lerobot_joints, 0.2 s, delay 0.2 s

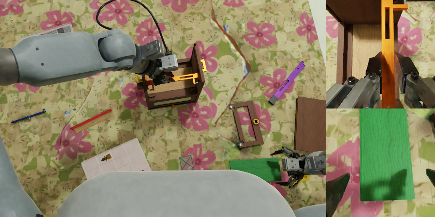R joints -43 18 -56 70 9 30 -26, 163 -402 42, -2 50 -87, 100 5 0, 100. L joints -20 -59 89 -89 -65 25 18, 452 -32 244, 6 -50 -86, -99 -14 1, 16. Camera 97 6 1200, 26 0 -97, -2 -100 0
{"right_j1.pos": -42.6, "right_j2.pos": 18.4, "right_j3.pos": -56.4, "right_j4.pos": 70.1, "right_j5.pos": 8.6, "right_j6.pos": 30.0, "right_j7.pos": -26.2, "right_grip.pos": 99, "left_j1.pos": -20.1, "left_j2.pos": -58.8, "left_j3.pos": 88.9, "left_j4.pos": -89.3, "left_j5.pos": -64.5, "left_j6.pos": 24.7, "left_j7.pos": 18.1, "left_grip.pos": 16}

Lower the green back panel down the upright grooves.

{"right_j1.pos": -42.6, "right_j2.pos": 18.4, "right_j3.pos": -56.4, "right_j4.pos": 70.1, "right_j5.pos": 8.6, "right_j6.pos": 30.0, "right_j7.pos": -26.2, "right_grip.pos": 99, "left_j1.pos": -20.1, "left_j2.pos": -58.8, "left_j3.pos": 88.9, "left_j4.pos": -89.4, "left_j5.pos": -64.6, "left_j6.pos": 24.5, "left_j7.pos": 18.1, "left_grip.pos": 30}
